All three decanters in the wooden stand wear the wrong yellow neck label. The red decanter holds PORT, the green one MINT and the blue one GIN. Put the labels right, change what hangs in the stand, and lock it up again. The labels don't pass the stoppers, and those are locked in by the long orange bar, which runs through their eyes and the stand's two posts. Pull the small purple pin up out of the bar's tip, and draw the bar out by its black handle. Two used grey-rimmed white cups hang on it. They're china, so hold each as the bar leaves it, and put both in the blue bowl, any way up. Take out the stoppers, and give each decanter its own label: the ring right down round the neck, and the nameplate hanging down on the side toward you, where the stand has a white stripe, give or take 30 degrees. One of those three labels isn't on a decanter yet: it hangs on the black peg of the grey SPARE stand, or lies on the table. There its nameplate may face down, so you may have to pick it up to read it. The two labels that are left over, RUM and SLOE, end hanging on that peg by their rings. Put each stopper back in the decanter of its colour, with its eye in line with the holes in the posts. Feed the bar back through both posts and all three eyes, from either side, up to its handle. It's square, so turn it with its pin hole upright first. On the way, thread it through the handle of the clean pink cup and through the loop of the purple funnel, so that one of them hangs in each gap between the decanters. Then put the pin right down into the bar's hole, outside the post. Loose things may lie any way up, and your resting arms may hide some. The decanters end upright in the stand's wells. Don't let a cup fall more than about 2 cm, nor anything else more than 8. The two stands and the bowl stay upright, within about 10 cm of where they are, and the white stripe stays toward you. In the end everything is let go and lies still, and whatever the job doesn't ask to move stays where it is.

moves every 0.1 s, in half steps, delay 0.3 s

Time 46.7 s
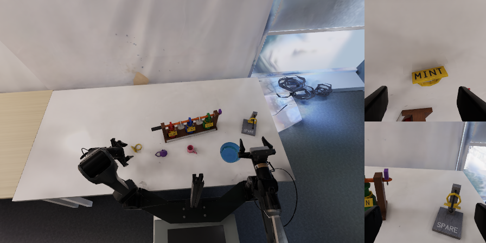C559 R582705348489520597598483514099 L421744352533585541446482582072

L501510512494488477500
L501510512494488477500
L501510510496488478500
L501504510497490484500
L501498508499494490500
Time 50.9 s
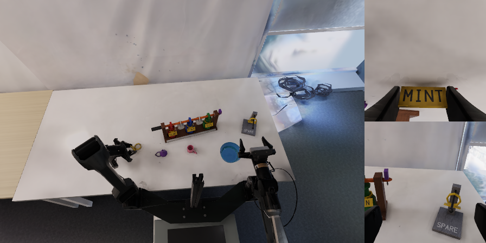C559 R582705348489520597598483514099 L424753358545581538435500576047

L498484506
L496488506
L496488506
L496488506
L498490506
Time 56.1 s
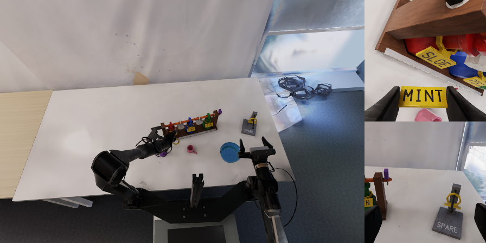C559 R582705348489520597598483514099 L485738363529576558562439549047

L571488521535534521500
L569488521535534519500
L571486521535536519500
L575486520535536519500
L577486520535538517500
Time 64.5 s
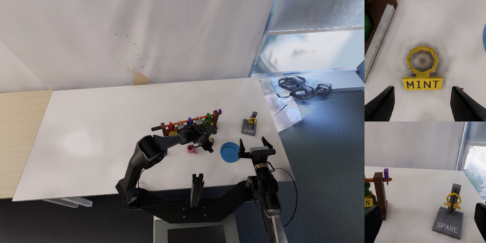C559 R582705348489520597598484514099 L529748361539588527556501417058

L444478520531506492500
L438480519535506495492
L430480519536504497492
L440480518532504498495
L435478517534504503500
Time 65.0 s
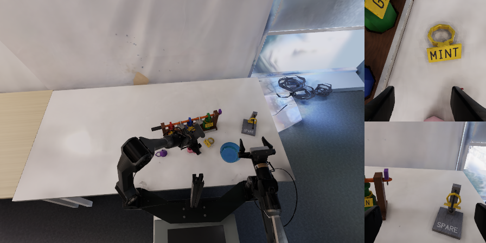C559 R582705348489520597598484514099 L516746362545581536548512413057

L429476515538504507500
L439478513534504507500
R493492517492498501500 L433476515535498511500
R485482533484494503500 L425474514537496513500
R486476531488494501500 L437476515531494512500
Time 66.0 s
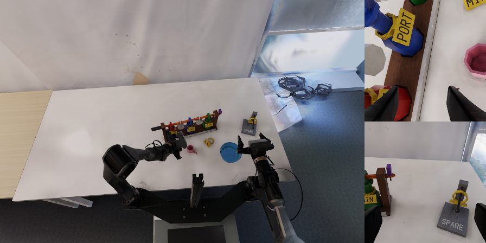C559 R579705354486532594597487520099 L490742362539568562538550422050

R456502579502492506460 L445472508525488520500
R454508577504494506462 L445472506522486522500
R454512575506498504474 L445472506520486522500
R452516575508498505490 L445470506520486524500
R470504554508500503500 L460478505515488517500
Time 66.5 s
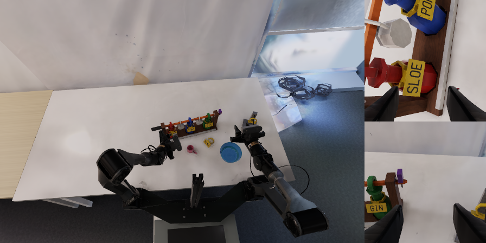C559 R571706368478539589596492527046 L479738363528562574533566432050

R466504552510502503500 L462476505515488517500
R458510555508504503500 L459476507515486519500
R453514559508506505500 L455474507516486521500
R466508548508506503500 L462478505513486517500
R471506540506506500500 L463476507511486517500
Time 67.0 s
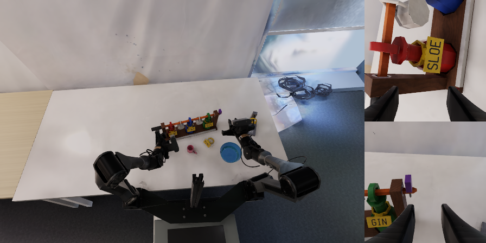C559 R563712380476539589595493529028 L472735364515557581527576441050

R471504534506504500500 L465476507511488517500
R473504532506504500500 L467474510511488517500
R480502529506504500500 L471474510511488515500
R482500523506502500500 L475476510511490513500
R489496515 L479478512509490511500
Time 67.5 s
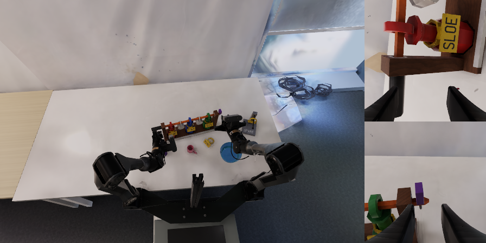C559 R556716388478537590597494526028 L465731364503553585520583448050

R493494510 L483478513509490509500
R495492508 L483478513509490509500
R496492506 L483478513507490509500
R498492506 L483480513507490511500
R498492506 L487486511506492506500
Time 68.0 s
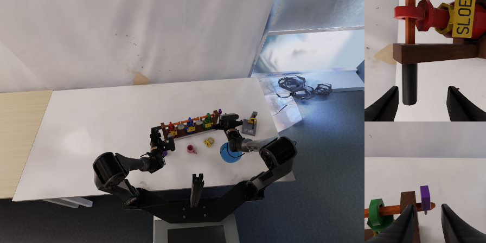C559 R554718391479536591597494525028 L461729365495549587514587452050

R498494504 L491488509506492504500
R500496502 L493492508504494502500
L496494506502494502500
L498494506
L498494506
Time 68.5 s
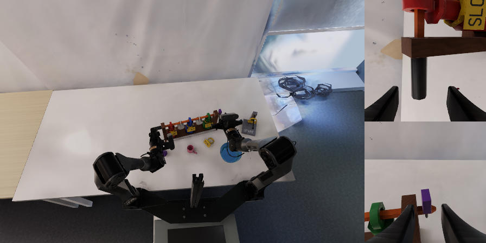C559 R553717392479535591597494524028 L460727366491546588512589455050

L498494504
L498496502
hold
hold
hold
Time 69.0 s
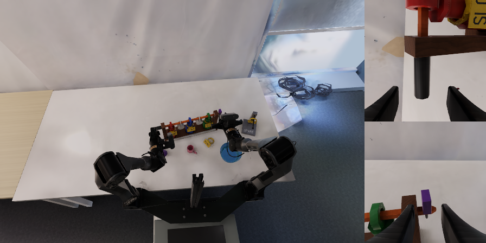C559 R553717392479535591597494524028 L459726367489545588512589456050

R495498514500502498500
R492496525500504498500
R492500531
R494510532
R494516530
R496518532
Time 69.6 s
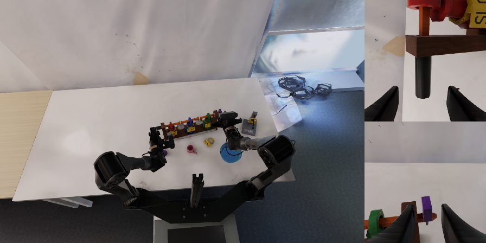C559 R552716394481534592597493523028 L459726367488545588512589456050

R496512520
R499510510
R500508502496500502472
R500506500496500502472
R500506500498500502486
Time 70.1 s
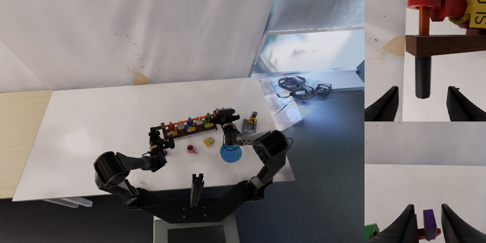C559 R551717400482534592597492522028 L459726367488545588512589456050

R500506500498500500491
R500506500498500500491
R500506500498498500491
R500496500
R500486498
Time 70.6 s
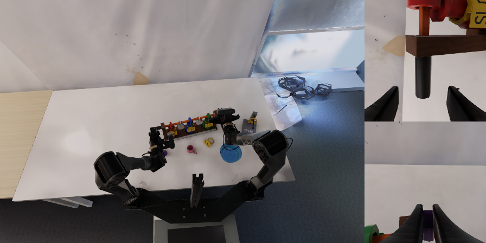C559 R551717400481534592597492522010 L459726367488545588512589456050

R500476498
R500468498
R502454500
R502444500
R504456500
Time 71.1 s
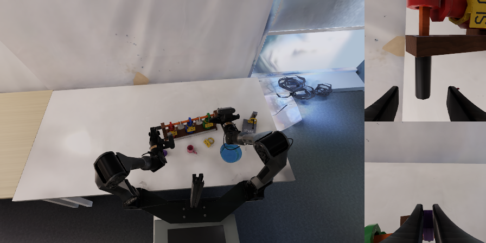C559 R551717400480536591597493524010 L459726367488545588512589456050

R504472500
R504486500
R504488500
R504486500
R504488500
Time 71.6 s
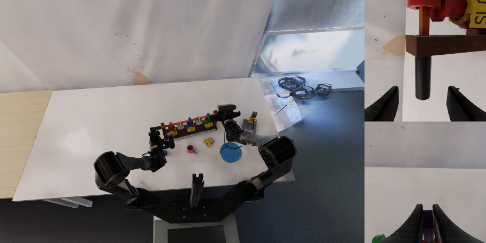C559 R550711400480536591597493524010 L459726367488545588512589456050

R502492500
R500496500
hold
hold
R505502490492496501491 L499504508
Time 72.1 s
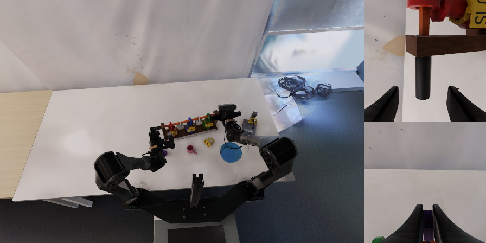C559 R551710400480535592597493523010 L459726367488545588512589456050

R511506481484492505491 L499506514502502498500
R517520467469488508491 L500508520
R517534455459486507491 L502510522
R512550445451488506491 L500514524
R507558440447492506491 L500514528
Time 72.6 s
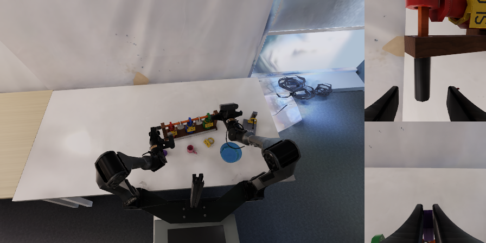C559 R553709399478538590597496525010 L459726368488545589512589456050

R498560442445494506491 L500516532
R492556443447496508491 L500516532
R484552443449498508491 L500512522
R480550440449502506491 L501508512
R478550440448504502491 L502504504500502498460
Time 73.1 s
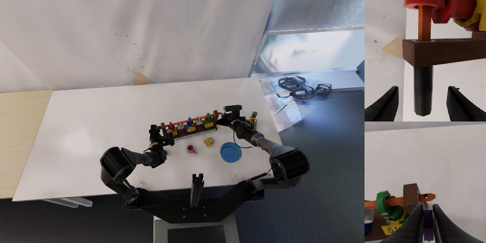C559 R555717390470563572595510530010 L458729373488544589512589457050

R479552438448504498491 L502504502500500498460
R477554434448504494491 L500502502500500498464
R477558432446506492491 L500504500498502500480
R477556430447508488491 L500504500498502498481
R479556430449510486491 L500504500498500498481
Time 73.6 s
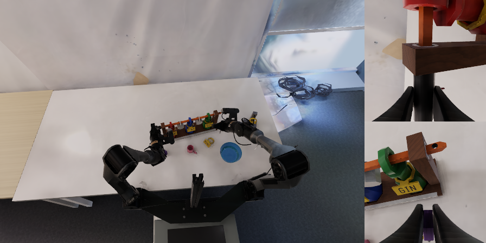C559 R551725379469582548595523523010 L458730375489544589512590458020

R479554428451512480491 L500504500
R479552428452514478491
R479550428454516474491 L500504500
R479550428454516472491
R481552430456516471491
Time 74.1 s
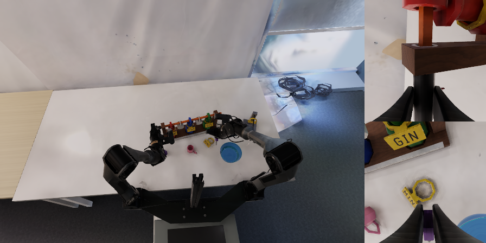C559 R545734367477595520597522510010 L458730375489544589512590458020

R485552437458516471491
R494538453470512478491
R497534460473510480491
R495532463475510482491
R498528470479508484491
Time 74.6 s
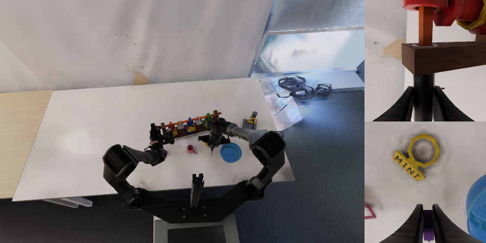C559 R539742356493600495600507496010 L458730375489544589512590458020

R502528476485506489491 L500504498
R505530482490504493491 L500504498
R505530486492502495491
R505524488494502496491
R507524488496502496491
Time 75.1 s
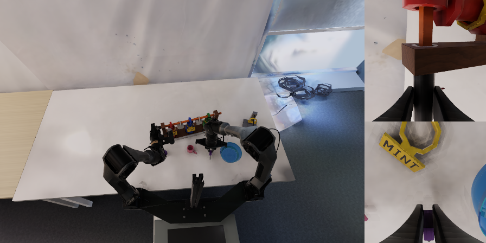C559 R538747352500599484600499492010 L458730375489544589512590458020

R507526486496502496491
R509528487494500496491
R509530485494500496491
R511526485494500496491
R511520483494502496491
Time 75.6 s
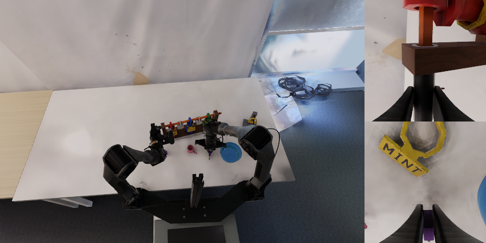C559 R537750353499599484600499491010 L458730375489544589512590458020

R511516483494502494491
R509514483494500494521
R511514485494500494521
R509512485494500496516
R509510487494500496500
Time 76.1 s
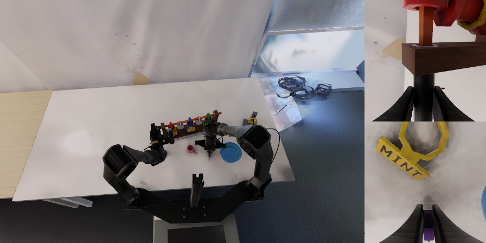C559 R537752353499599484600499491012 L458730375489544589512590458020

R507506490
R504504494
R502500496
hold
hold
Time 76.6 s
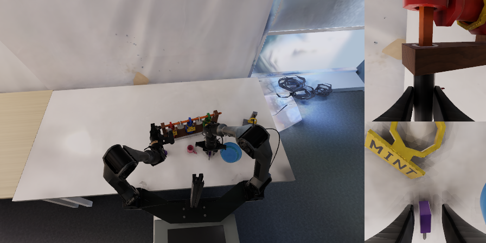C559 R538753351501598482600497491030 L458730375489544589512590458020

hold
hold
hold
hold
hold
R498490502
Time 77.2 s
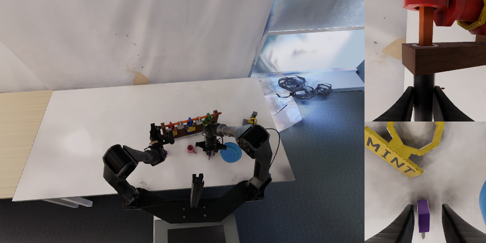C559 R538753351502598482600497491030 L458730375489544589512590458020

R498480504
R498472506
R493464512
R491458515508500507500
R491456515511498511500
R490460519517494519500
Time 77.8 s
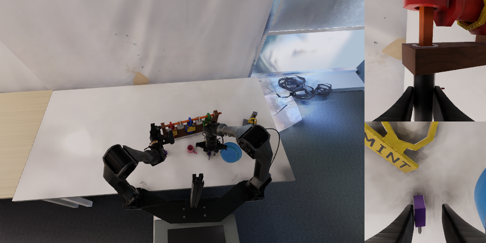C559 R539751350503598480600495491030 L458730375489544589513590458020

R490466521522490526500
R492478529526486532500
R489484537529484538500
R489488545531482538519
R486486551535482537519
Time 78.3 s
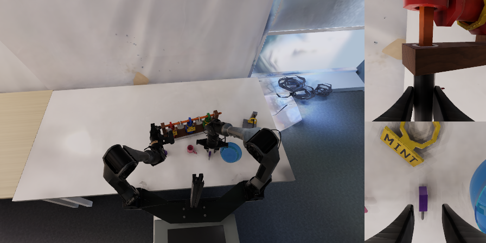C559 R538745352495599487600504495030 L458730375489544589513590458020

R483484559540484533509
R481480563542486531500
R483478567546486526500
R483474569549488520500
R485472567551490514500
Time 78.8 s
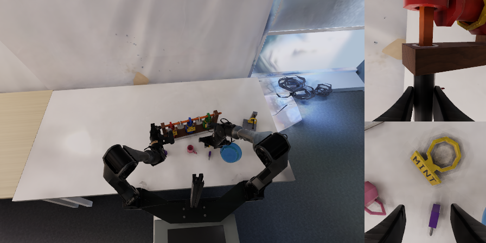C559 R536744358472596503596527509048 L458730375489544589513590458020

R487470565553492510500
R487468561556492506500
R485468559556492502500
R482464555556494498500
R480462555557496494500
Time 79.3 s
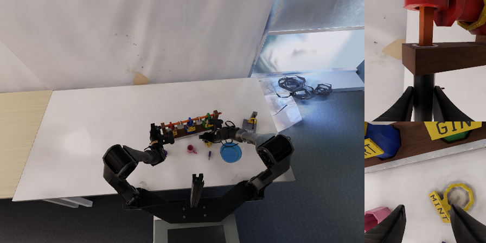C559 R533742369460588527591533525048 L458730375489544589513590458020

R478460552555498492500
R480460553553500488500
R482460553549506484500
R480458553548508480500
R482458549540512479500
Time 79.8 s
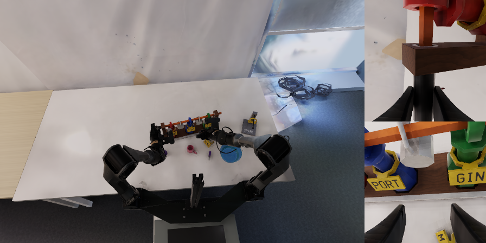C559 R528736377459574553590521539048 L458730375489544589513590458020

R485458545534516481500
R492468531523512486500
R500476520515508491500
R503482514508504497500
R503484514508502499500
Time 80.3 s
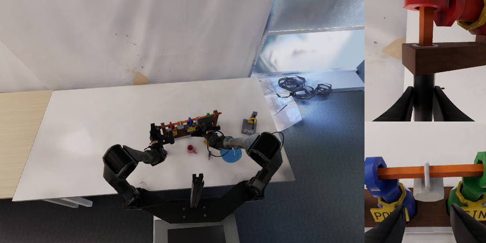C559 R523731384471564571593500538048 L458730375489544589513590458020

R501484512508502499500
R501484512508502499500
R499486510506500498500
R499490508
R500496504
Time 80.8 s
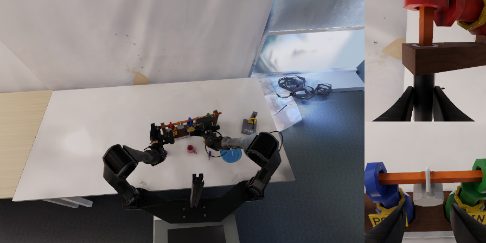C559 R523730385474562574593497536048 L458730375489544589513590458020

hold
hold
hold
R497508516
R494514526
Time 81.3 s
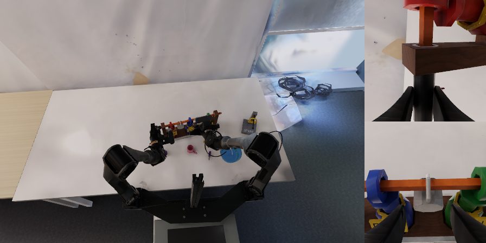C559 R523729385474561575593496536048 L458730375489544589513590458020

R492516527
R492516523
R490514519
R491514515
R491514513
R493514512
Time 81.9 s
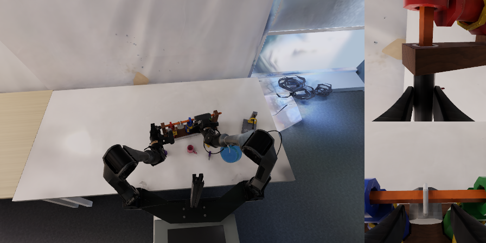C559 R523731390475560576593494536048 L458730375489544589513590458020

R493514510498500504500
R494510506
R496506502
R498504500498500502495
R498502498498500502495
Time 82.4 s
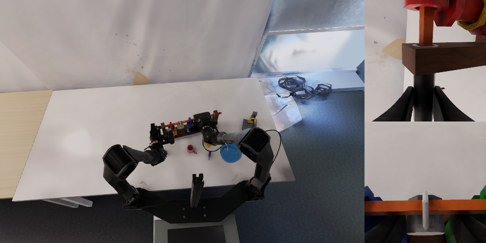C559 R522733393474560576593494536048 L458730375489544589513590458020

R498502498498500502491
R498502498498500502491
R498502498498500502491
R498502498498500502491
R498502498498500500491
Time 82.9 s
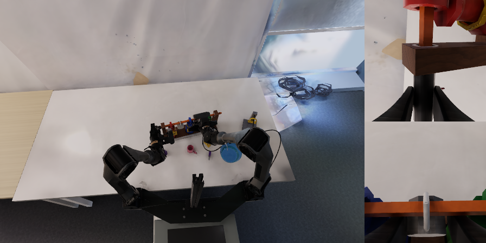C559 R522733394474560576593495536039 L458730375489544589513590458020

R498502498500500500495
R498502498500500500495
R498498498500500500495
R498494498500500500505
R498494498
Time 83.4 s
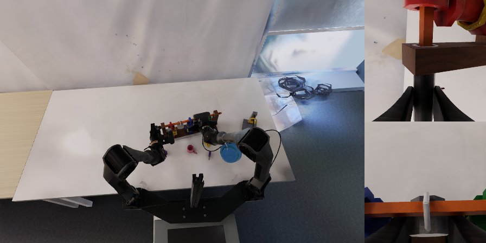C559 R521733394474560576593496536036 L458730375489544589513590458020

R498494498
R498494498
R500494500
R500494500
R498494498
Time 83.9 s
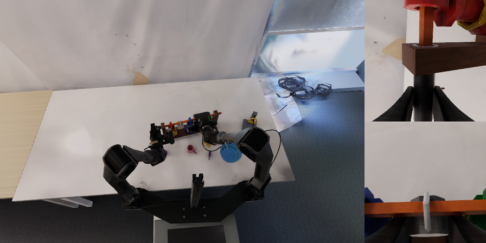C559 R521733394474560575594496535036 L458730375489544589513590458020

R498496498
R500496500
hold
hold
L484502495
L469500490
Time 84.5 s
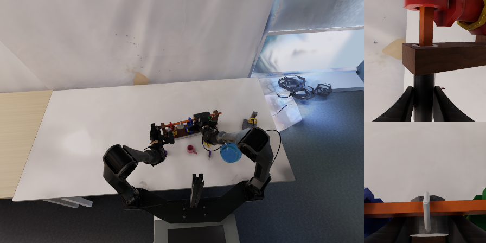C559 R522733394474561575593496535036 L458730375489544589513590458020

L445500482
L424500476
L414500473
L416500474
L416500474
L418500474
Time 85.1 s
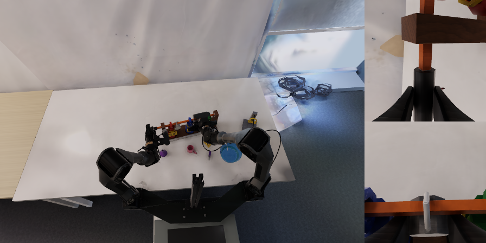C559 R521732393474560575593496536036 L451730373491545589513589456020

L420500474
L424500474
L447498480
L457498483
L461496485
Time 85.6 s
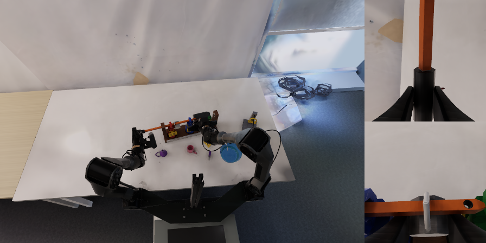C559 R521732393474560575593496536036 L435730369490546588514589456020

L461496487
L467496487
L481496490
L486496493
L486496493504502504490
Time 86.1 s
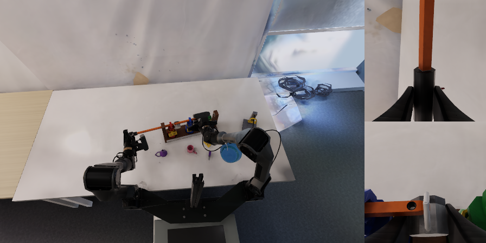C559 R521732394474560576593496535036 L425730366490546588515588455020

L485494493504502504490
L485494493504502504490
L485494493504502504490
L486494493504502504490
L492494495504502504490
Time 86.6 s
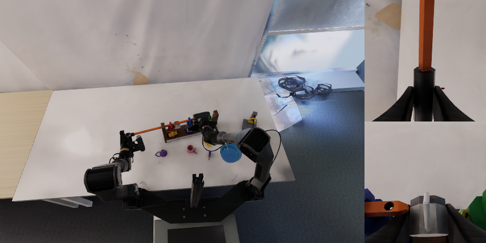C559 R521732394474560576593496535036 L422730365490547588515588455020

L498494496504502504490
L502494498504502504490
L502494498504502504490
L502494498504502504490
L502494498504502504490
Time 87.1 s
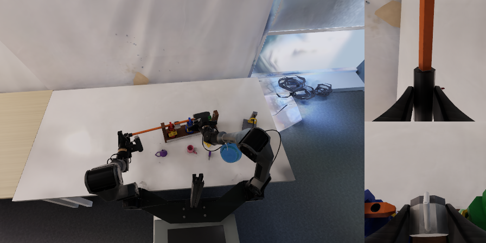C559 R521732394474560576593496535036 L420731365490547588515588455020

L502494498
L502494498
L502496498
hold
hold
hold
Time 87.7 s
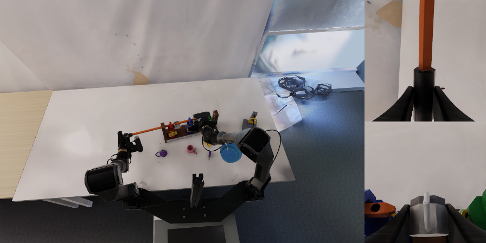C559 R521732394474560576593496535036 L419730364489546588514589456020

hold
R503496486
R508494473
R515486455498498500500
R518478443
R535480438496492504500
R547488439492484505500
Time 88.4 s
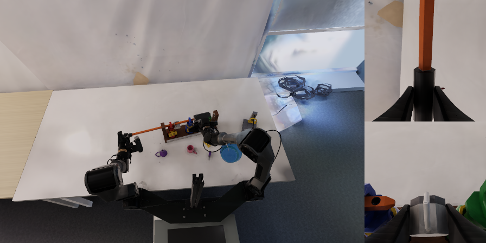C559 R522732391474561575593496536036 L419730364489545589514589456020

R561502442488482505500 L504500502
R566514447484480503500 L510500503
R562518453482482501500 L514500505
R562520451478486496500 L518500505
R564518447476490494500 L522500506
